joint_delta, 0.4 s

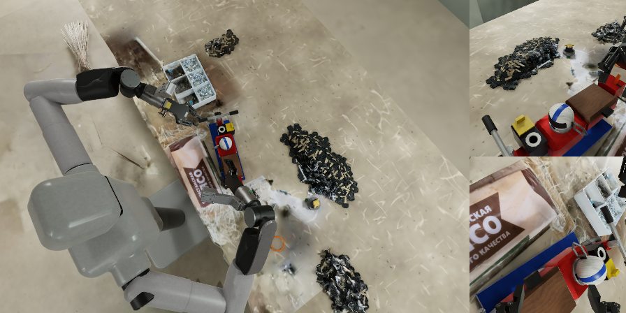R joints 57 49 -40 -101 18 -6 79, 403 -50 175, 3 78 -63, 64 47 61, 70. L joints -95 89 87 -122 -81 36 -27, 419 173 207, 50 -68 -53, -81 -59 0, 25. Camera 336 -203 1046, 15 20 -97, 83 -56 1

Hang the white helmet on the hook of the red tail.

R768419250531412465505500 L500500500500500500500501
